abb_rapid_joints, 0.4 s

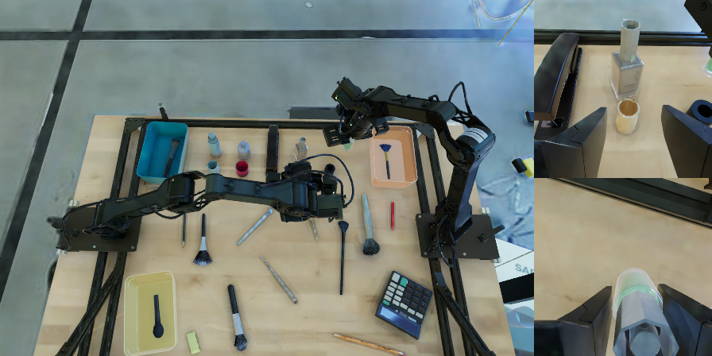R joints -48 111 73 -44 4 24, 293 -220 48, 15 4 -99, 28 -96 0, 30. L joints 2 145 126 -58 -57 -79, 153 -64 101, 83 -9 -55, -7 -100 6, 36. Camera -297 22 1046, 41 1 -91, 2 -100 0
T_ROB_R: MoveAbsJ [-48.1,110.6,73.0,-43.6,3.5,24.0], vmax, fine, tool0;
T_ROB_R: g_MoveTo 29.5;
T_ROB_L: MoveAbsJ [2.1,145.4,126.1,-58.0,-56.8,-79.3], vmax, fine, tool0;
T_ROB_L: g_MoveTo 35.9;

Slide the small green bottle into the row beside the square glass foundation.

T_ROB_R: MoveAbsJ [-48.0,109.4,74.7,-46.5,3.5,24.1], vmax, fine, tool0;
T_ROB_R: g_MoveTo 0.0;
T_ROB_L: g_MoveTo 36.3;
